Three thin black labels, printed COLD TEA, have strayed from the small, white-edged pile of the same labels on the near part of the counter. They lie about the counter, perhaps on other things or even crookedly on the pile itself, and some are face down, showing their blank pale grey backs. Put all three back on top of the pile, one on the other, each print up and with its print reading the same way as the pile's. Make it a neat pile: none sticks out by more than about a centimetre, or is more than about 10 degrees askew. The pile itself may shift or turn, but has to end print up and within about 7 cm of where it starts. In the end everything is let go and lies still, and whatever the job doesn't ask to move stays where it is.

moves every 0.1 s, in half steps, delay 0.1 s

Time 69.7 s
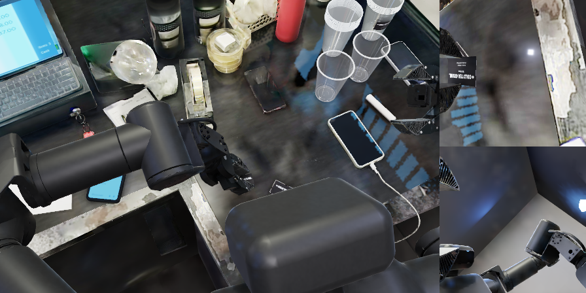C562 R568651347411462473499560420068e646658293 L515726347550586508483500599032e419652303

L549512498500524500500
L545512499502526500500
L547514500502530500500
L539512498500524502500
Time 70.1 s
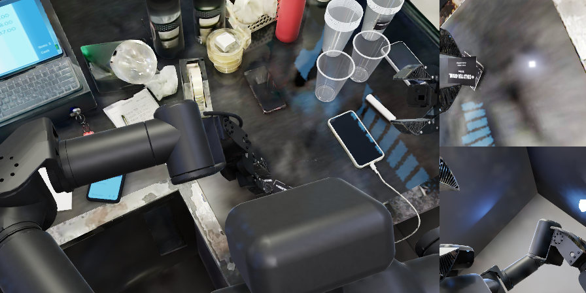C562 R568651347411462473499560420068e646658293 L526728347551586498504500600032e426651309

L529510500500522502500
L528508502500524500500
L526510501500522500500
L516508501502512500500
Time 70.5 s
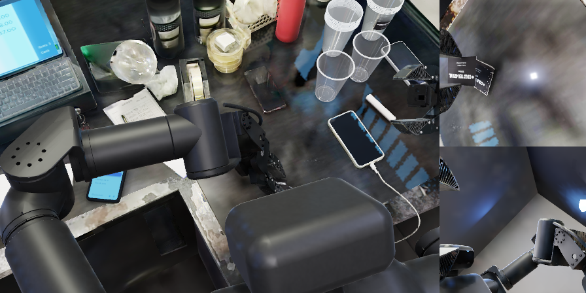C562 R568651347411462473499560420068e646658293 L532730346549586489520500598033e433650313

L514506501502514500500
L514504501500518500500
L514504503500516500500
L510506502500514500500
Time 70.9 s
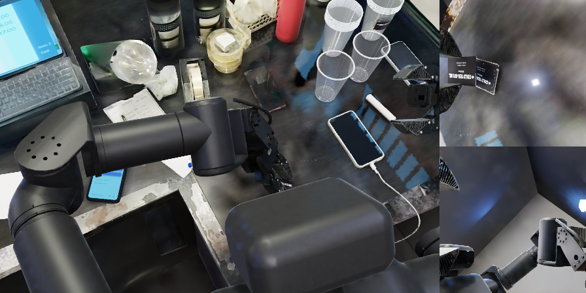C562 R568651347411462473499560420068e646658293 L535730346548586484530500595033e437650315

L510504500500514500500
L510504502502522500500
L510504502502530500500
L506504501500522502500
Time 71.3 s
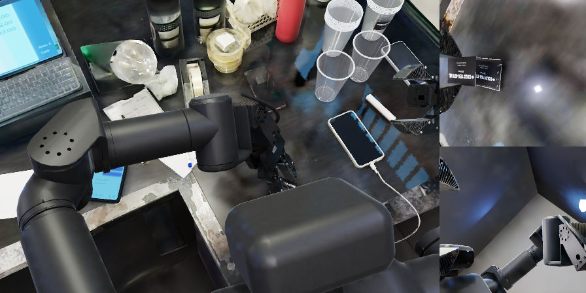C562 R568651347411462473499560420068e646658293 L537731346545586477546500589032e440650316

L502504502500508502500
Le500508498
Le498508498
hold
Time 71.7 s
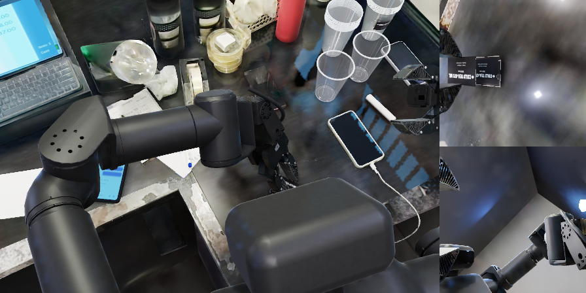C562 R568651347411462473499560420068e646658293 L537731346543587475549500587033e442650317

hold
hold
L502506500
L502512500
L504522499
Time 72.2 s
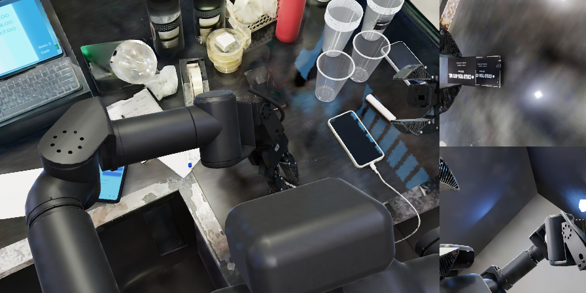C562 R568651347411462473499560420068e646658293 L537732346543587475549500587033e442651317

L505530497500500498500
L502532498
L500530500
L502522500
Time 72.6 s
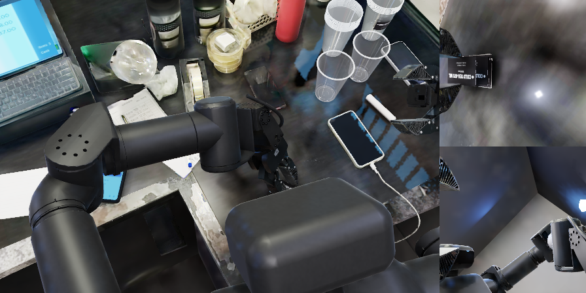C562 R568651347411462473499560420068e646658293 L537738346544586476548500587033e443654316

L502516498
L502510500e501518496
L500508500e499518496
L502504498500500500514
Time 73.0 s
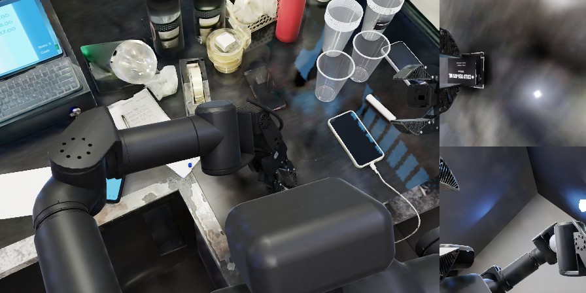C562 R568651347411462473499560420068e646658293 L538740346544586476549500587033e443656316

L500502500500500500513
L500500500500500500511
hold
hold
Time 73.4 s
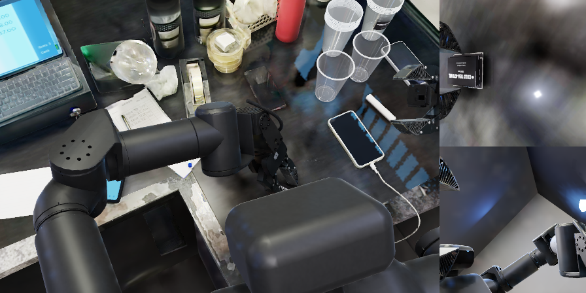C562 R568651347411462473499560420068e646658293 L538740346544586476549500587045e443657316

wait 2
L500490500
L500480500
L502462502500500500509
L500452502500500500509
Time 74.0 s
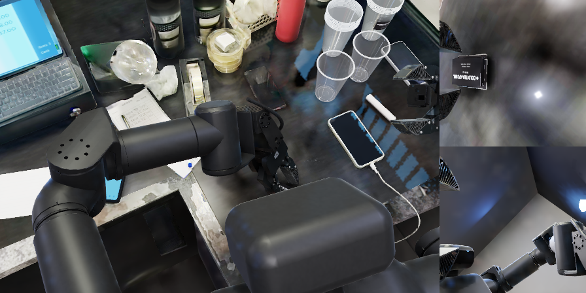C562 R568651347411462473499560420068e646658293 L538737345544586475549501587047e443656316

L501466504502500498507
L499488504
hold
hold
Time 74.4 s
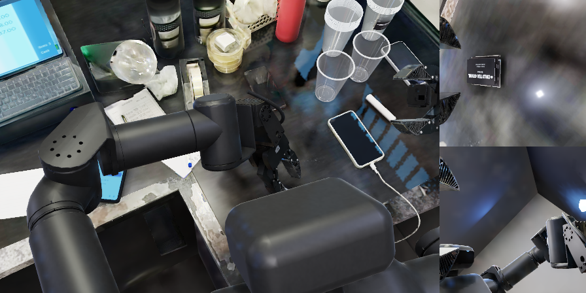C562 R568651347411462473499560420068e646658293 L538733346544586476549500587053e441653316

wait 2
L488482498500500500505
L475462495500500500505
L451444492500500500512
L437436489500500500510
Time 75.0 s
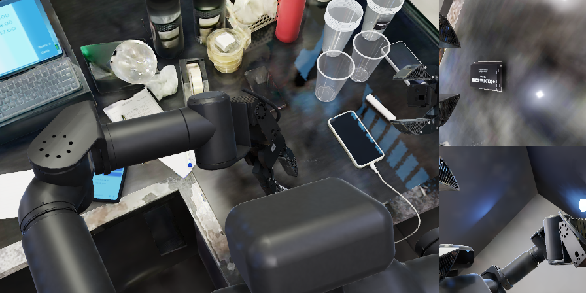C562 R568651347411462473499560420068e646658293 L533727344545586475549500587059e436650314

L431446489502500500518
L435458488502500500514
L448472487500500500509
L446476486500500500517
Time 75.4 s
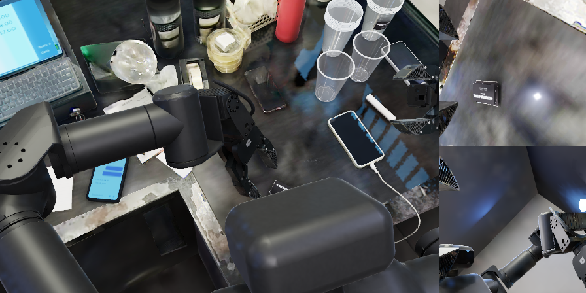C562 R568651347411462473499560420068e646658293 L520718342544586476548500588076e425644308

L442478486500502500515
L443480488500500500512
L469490493500500500505
L475490493500500500510
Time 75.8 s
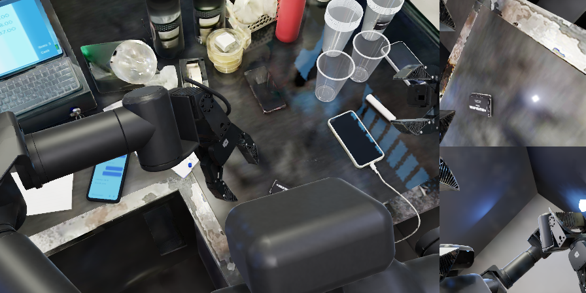C562 R568651347411462473499560420068e646658293 L510715340545586476548499588091e417642303

L473490490500502500510
L473488494500500500508
L478492495
L482492496
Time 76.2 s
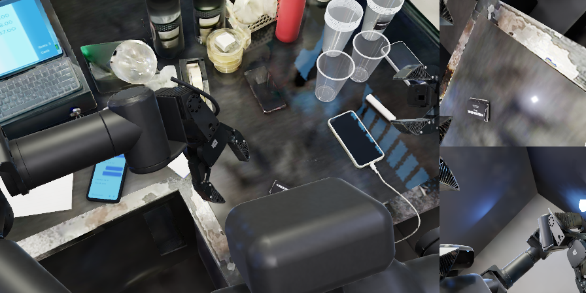C562 R568651347411462473499560420068e646658293 L505713338545586476549499587100e414641300

L487494495
L489494496
L489494496
L488496498
